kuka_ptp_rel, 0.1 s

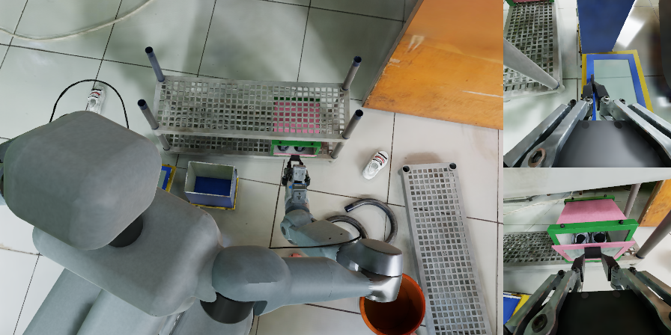R joints -16 41 -86 87 70 30 28, 465 -176 138, 78 35 -52, 41 -91 0, 30. L joints 93 -37 -22 -89 -4 -11 49, 223 267 118, 17 -65 -74, -97 -26 0, 5. Camera 1 -248 1521, 26 13 -96, 46 -89 0

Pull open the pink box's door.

R: PTP_REL {A1 -1.56, A2 0.32, A3 0.38, A4 -1.34, A5 -1.31, A6 1.53, A7 0.03}
R: GRIP(27.4)
L: PTP_REL {A1 1.68, A2 2.59, A3 -1.98, A4 -3.17, A5 -1.54, A6 1.20, A7 1.27}
L: GRIP(0.0)
